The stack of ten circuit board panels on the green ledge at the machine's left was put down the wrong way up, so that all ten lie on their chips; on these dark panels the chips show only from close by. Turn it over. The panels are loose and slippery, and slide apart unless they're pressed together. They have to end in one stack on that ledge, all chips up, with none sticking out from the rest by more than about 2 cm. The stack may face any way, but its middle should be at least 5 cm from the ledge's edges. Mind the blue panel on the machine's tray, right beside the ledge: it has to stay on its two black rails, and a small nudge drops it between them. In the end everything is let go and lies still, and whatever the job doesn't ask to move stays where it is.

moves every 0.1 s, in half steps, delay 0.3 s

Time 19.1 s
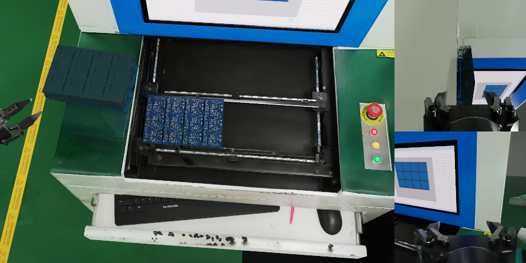C568 R609689347467525591594502534088e624702194 L399737362578502563502400501069e362671256

L520498520
L540498535
L550498541501500502495
L548500535500500500495e505510513
L541498531500502500492e504514507
L536494528501500498494
L519496518
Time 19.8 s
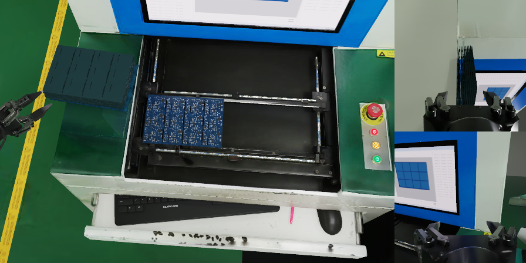C568 R609689347467525591594502534088e624702194 L406737369578502563502400501067e364671260

L515500509500500500493
L513502511500500500494
L512500507500500500460
L505498503500500500460e496508493
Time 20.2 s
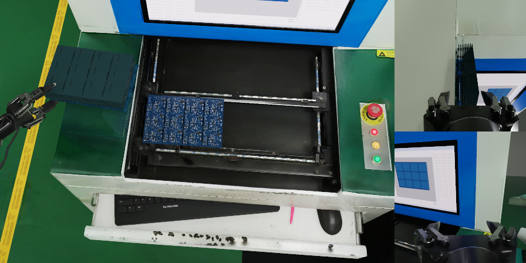C568 R609689347467525591594502534088e624702194 L411736373578501563501400500060e365673261

L500498500500500500460e493508489
L500502500500500500461
L500502500500500500461
L500502500500500500461
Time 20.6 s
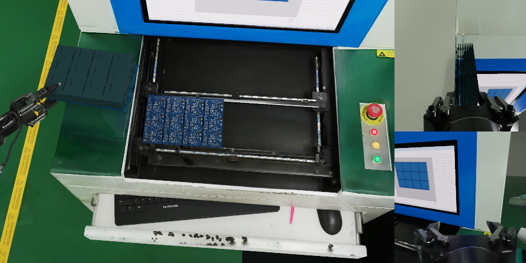C568 R609689347467525591594502534088e624702194 L413736374578501563501400501040e365673262

L500492500
L500482500
L500470500
L500458500
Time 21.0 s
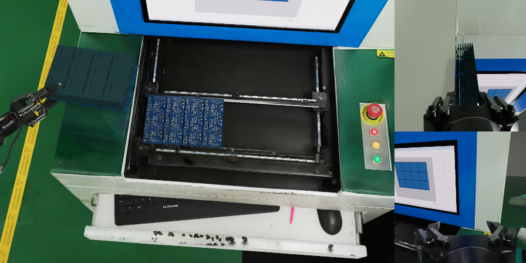C568 R609689347467525591594502534088e624702194 L413736374578501563501400501040e365674261

L501462502e488496478
L502468506e493502487
L502472508505500497490
L502472508505500497490
